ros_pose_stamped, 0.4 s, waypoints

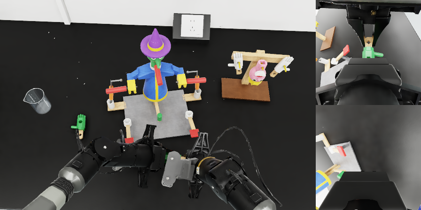R 359 -102 107, 48 17 -86, -87 17 -45, 16. L 375 -42 98, 17 -74 -65, -90 16 -41, 25. Camera 135 -4 824, 49 -2 -87, -3 -100 1
right_pose: {position: {x: 0.3589, y: -0.1015, z: 0.1067}, orientation: {x: -0.636, y: 0.724, z: -0.097, w: 0.246}}
right_gripper: {position: 0.0158}
left_pose: {position: {x: 0.3748, y: -0.0425, z: 0.0978}, orientation: {x: 0.520, y: -0.746, z: 0.385, w: 0.155}}
left_gripper: {position: 0.0254}

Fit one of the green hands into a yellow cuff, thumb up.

right_pose: {position: {x: 0.3594, y: -0.1017, z: 0.1071}, orientation: {x: -0.636, y: 0.725, z: -0.096, w: 0.247}}
right_gripper: {position: 0.0346}
left_pose: {position: {x: 0.3748, y: -0.0425, z: 0.0978}, orientation: {x: 0.516, y: -0.749, z: 0.385, w: 0.157}}
left_gripper: {position: 0.0000}
